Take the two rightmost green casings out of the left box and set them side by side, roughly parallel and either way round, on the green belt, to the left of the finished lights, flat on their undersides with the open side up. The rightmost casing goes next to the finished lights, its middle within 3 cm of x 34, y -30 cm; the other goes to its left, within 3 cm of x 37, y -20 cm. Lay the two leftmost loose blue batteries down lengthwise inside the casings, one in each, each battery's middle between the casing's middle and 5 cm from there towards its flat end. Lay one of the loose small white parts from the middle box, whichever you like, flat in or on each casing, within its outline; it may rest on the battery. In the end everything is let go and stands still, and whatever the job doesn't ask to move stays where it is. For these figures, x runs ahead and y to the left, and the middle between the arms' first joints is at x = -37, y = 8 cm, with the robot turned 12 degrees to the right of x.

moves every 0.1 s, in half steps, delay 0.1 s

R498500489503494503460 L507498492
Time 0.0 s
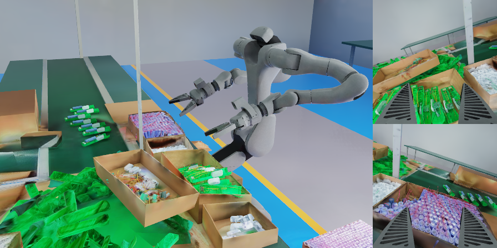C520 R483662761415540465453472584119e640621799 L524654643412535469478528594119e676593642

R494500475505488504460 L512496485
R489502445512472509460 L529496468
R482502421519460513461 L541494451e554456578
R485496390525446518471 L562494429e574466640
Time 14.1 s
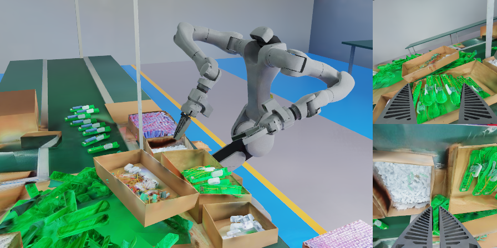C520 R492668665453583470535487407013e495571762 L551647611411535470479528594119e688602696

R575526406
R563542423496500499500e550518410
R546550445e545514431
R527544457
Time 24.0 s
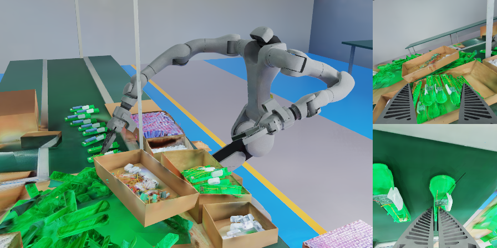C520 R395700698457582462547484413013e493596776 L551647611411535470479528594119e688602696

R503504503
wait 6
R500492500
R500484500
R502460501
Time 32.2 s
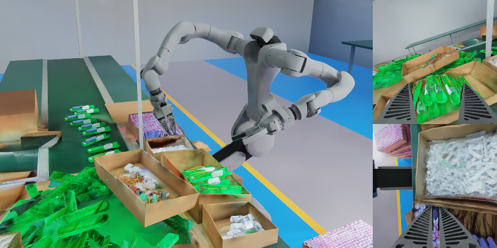C520 R483684718532594510411534469012e493565771 L551647611411535470479528594119e688602696

R496504499
R496504499
R496506499
R496506500
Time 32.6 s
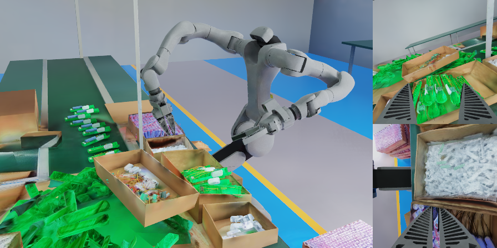C520 R482684717532594510411534469012e493565770 L551647611411535470479528594119e688602696

R496506500e503500486
R497506501e503498486
hold
hold
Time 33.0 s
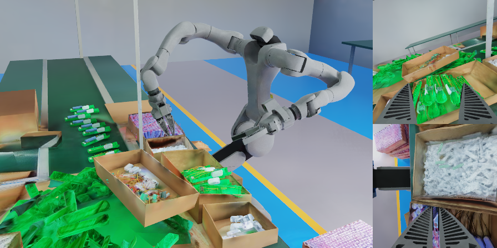C520 R481684717533594510411534469012e493565769 L551647611411535470479528594119e688602696

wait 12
R499502502
R501502503501500503500
R501502503500500504500
R501504503497500508500
R500504500496500511500
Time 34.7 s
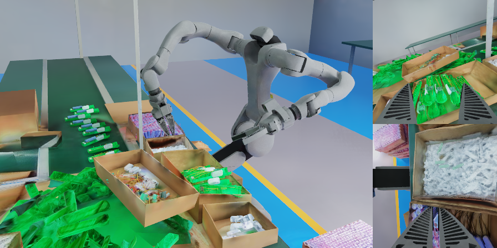C520 R482684717530595510410531469012e493563770 L551647611411535470479528594119e688602696

R500502500494500515500
R500502500494500517500
R501502503494500521500
R503502503493500525500
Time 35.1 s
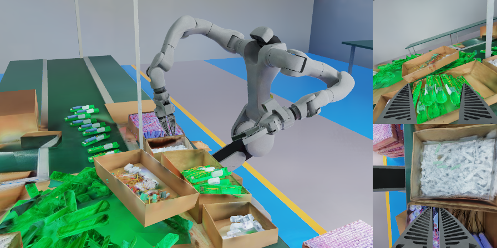C520 R481685717517598505407518468012e494557775 L551647611411535470479528594119e688602696

R504502506493500525500
R506502507491500524500
R506502507492498523500
R509502505494498521500
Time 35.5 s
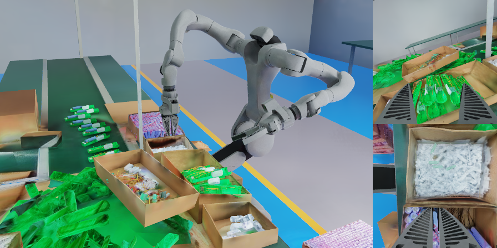C520 R481685717498600498405498468012e495552781 L551647611411535470479528594119e688602696

R509504503496500518500
R511504506496500511500
R509502505
R509502503
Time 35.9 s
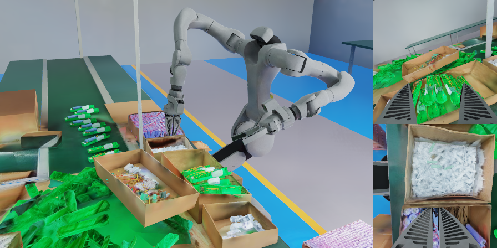C520 R481685717488599495406487468012e495551783 L551647611411535470479528594119e688602696

R508502503
R509502503
R509504503
R508504503
R508502503
R508502503
R508504503
R508504503
R508502503
R508502503
R508504503
R508502503498500506500
R508502503495500513500
R512502502496500516500
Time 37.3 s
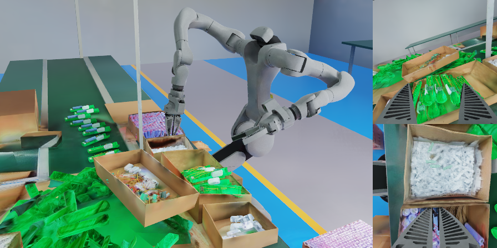C520 R480685717482598493407481468013e495551784 L551647611411535470479528594119e688602696

R510500502496500518500
R504500501495498513505
R499500497497498508505
R493500495500500500507
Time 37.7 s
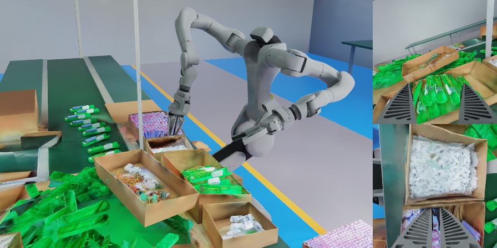C520 R480685717473596490409471469016e495551785 L551647611411535470479528594119e688602696

R493502495503500492505
R491504497504500489507
R492506499505500487505
R496508500506500483500
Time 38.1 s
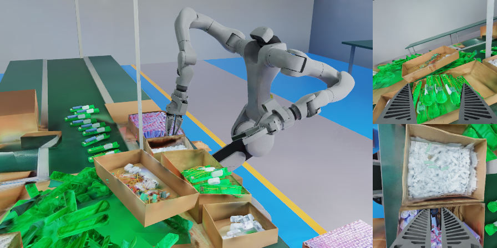C520 R479685716480598492407479469023e495551784 L551647611411535470479528594119e688602696

R497508501507500481500
R496508499508500479500
R499508497508498479500e492524486
R499510497507498481500e492528486
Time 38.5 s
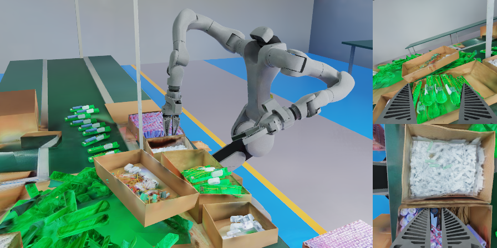C520 R479686717494600498406494467023e494553782 L551647611411535470479528594119e688602696

R503512499508500479500
R501512498507500481500
R501512498506500485500
R503512499503500491500
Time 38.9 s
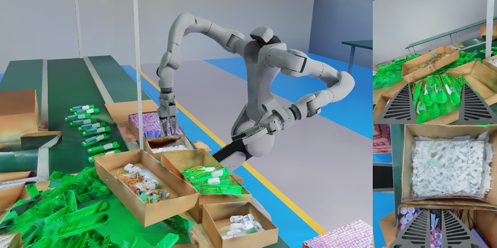C520 R479687716508600502406508468023e493557779 L551647611411535470479528594119e688602696

R502512501502500494500
R502510501
R502506501
R504504501501498498495
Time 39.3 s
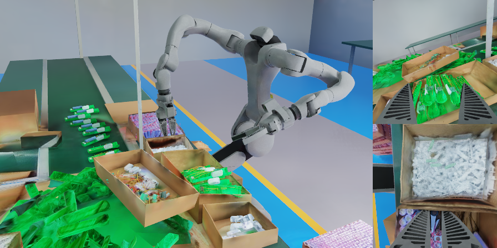C520 R479689716510599503406510468023e493559777 L551647611411535470479528594119e688602696

R502502501501498498495
R502502501500500500494
R501504503500500500494
R501502503500500500495
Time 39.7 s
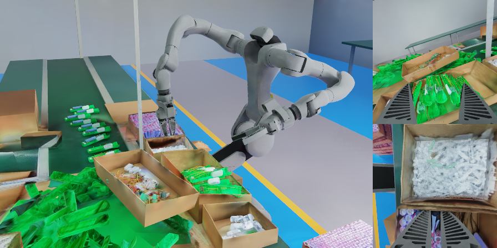C520 R479689716510599503406511468018e493559777 L551647611411535470479528594119e688602696

R502502501500500500495
R500502500500500500507
hold
hold
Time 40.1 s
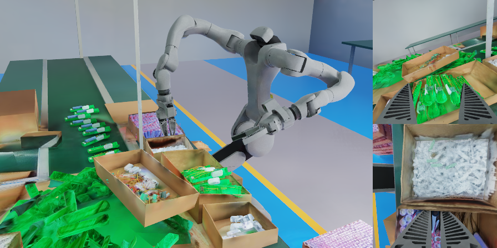C520 R479689716510599503406511468018e493559777 L551647611411535470479528594119e688602696

hold
R500492500
R498484499
R494458500
R488436498
R481408493
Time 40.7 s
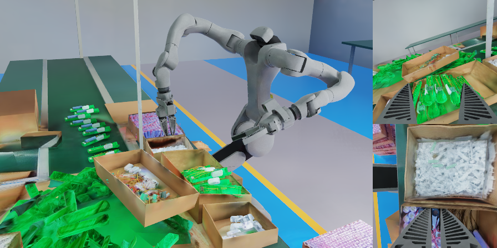C520 R479683717511599503406512468018e494555778 L551647611411535470479528594119e688602696

R478390490
R460394487493510506500e512462532
R447406487485520512500e507476551
R427450496470544517500
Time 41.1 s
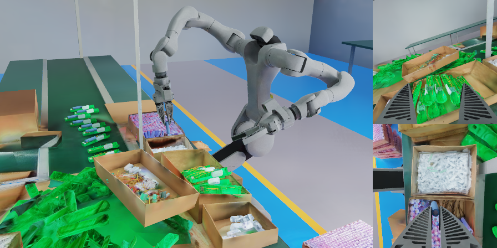C520 R473664715508600498404507473018e496550785 L551647611411535470479528594119e688602696

R411484493460560521500
R405500503458564521500
R414508502458562521500
R450506503474538512500
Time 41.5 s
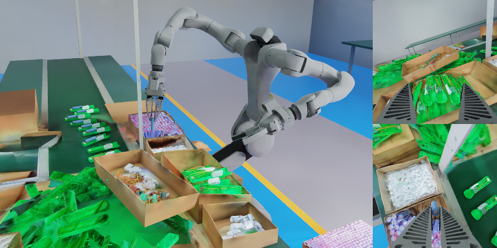C520 R453662713483594471402488518018e497556804 L551647611411535470479528594119e688602696

R444508503472538511500e509564567
R413510500463552518500e518584579
R397530519462556516500
R389532523462554516500
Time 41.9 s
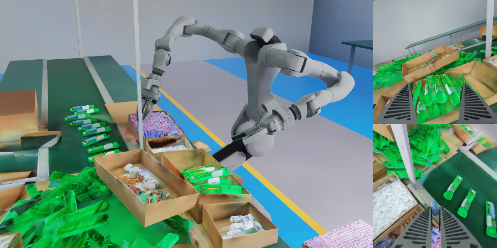C520 R436664714461583460415485550018e499570818 L551647611411535470479528594119e688602696

R383538529464552517500
R381546533465550515500
R378552530468548516500e506590500
R382554525471544515500e497592480
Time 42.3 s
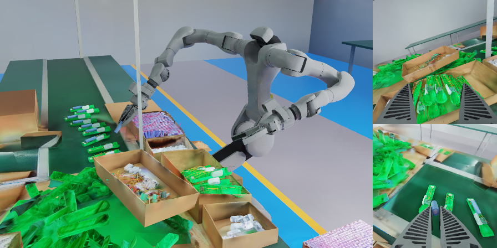C520 R413669718439567458437491577018e502583824 L551647611411535470479528594119e688602696

R407578515480532508500
R421578501485522505500
R440562484490514505500
R458558482495508502500
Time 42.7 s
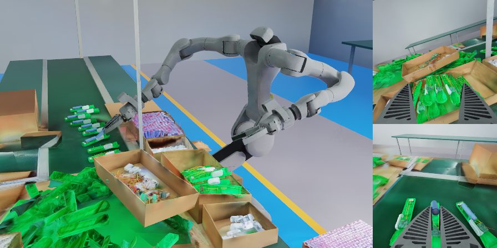C520 R391682720425556465457499590018e500598816 L551647611411535470479528594119e688602696

R475540482
R486524486
R493508491
R498500495e503512499
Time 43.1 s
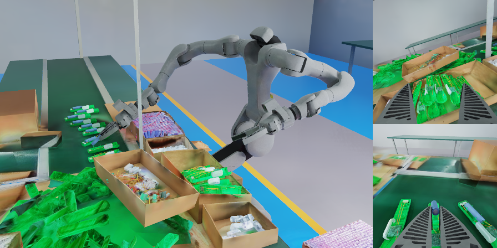C520 R387688718424556466458499591018e499604810 L551647611411535470479528594119e688602696

R500496496e504510501
R500506504
R499502504
hold
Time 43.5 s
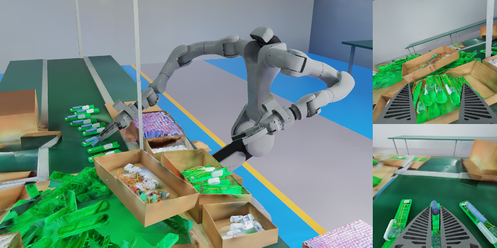C520 R387688717425556465458500591018e499605810 L551647611411535470479528594119e688602696

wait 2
R500504500498502499500
R500512500498504499500
R500524500500506500500
R503528499500506500500
